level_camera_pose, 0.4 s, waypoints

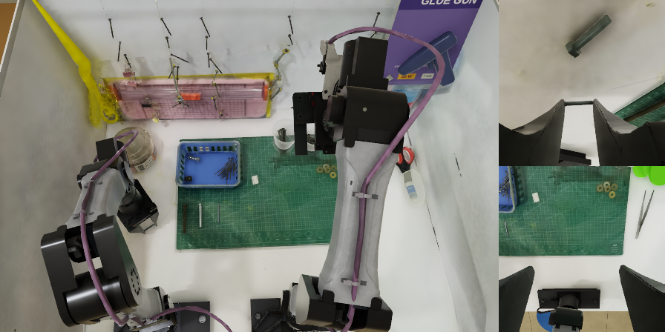R 145 612 308, -2 89 45, 100 1 4, 87. L -237 893 232, -1 100 0, 80 1 60, 29. Camera 920, 1 92 40, 100 -1 0
R536653327498589545600501504087 L441723308499600500580501560029

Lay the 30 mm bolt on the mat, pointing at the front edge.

L454718313500600504598500520018
